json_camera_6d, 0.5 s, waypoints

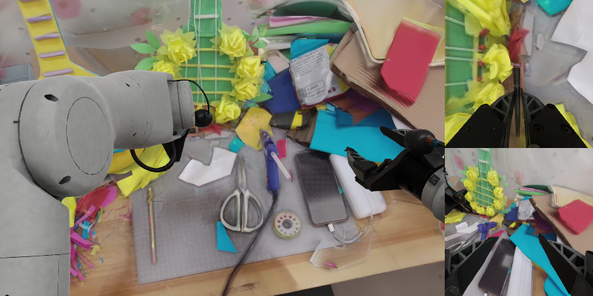R 261 -13 723, -37 -42 83, 89 -41 19, 82. L -103 -36 899, -3 12 99, 12 99 -11, 11. Camera 824, 0 -40 -92
{"right": {"position": [0.261, -0.013, 0.723], "rotation": [-0.263, -0.808, -0.528, 0.892, -0.412, 0.185], "gripper": 0.082}, "left": {"position": [-0.103, -0.036, 0.899], "rotation": [0.992, -0.119, 0.048, 0.123, 0.986, -0.111], "gripper": 0.011}}

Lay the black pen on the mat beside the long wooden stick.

{"right": {"position": [0.261, -0.013, 0.723], "rotation": [-0.263, -0.808, -0.528, 0.892, -0.412, 0.185], "gripper": 0.082}, "left": {"position": [-0.087, -0.029, 0.877], "rotation": [0.992, -0.118, 0.049, 0.123, 0.986, -0.112], "gripper": 0.000}}
